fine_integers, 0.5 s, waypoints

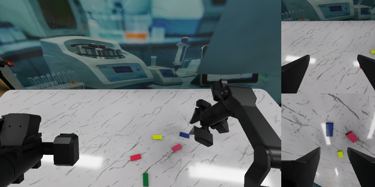R 485 -220 92, 11 37 -92, -96 29 0, 48. L 352 220 276, 75 -1 -66, -1 -100 0, 86. Camera 182 -11 619, 69 1 -72, 1 -100 -1
48495,-21959,9202,-16672,22533,3331,4825,35178,21975,27599,28516,-149,12966,8600

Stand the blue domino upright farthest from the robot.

49333,-21926,2479,-16451,22343,3634,4233,35179,21993,27574,28521,-143,12962,8600
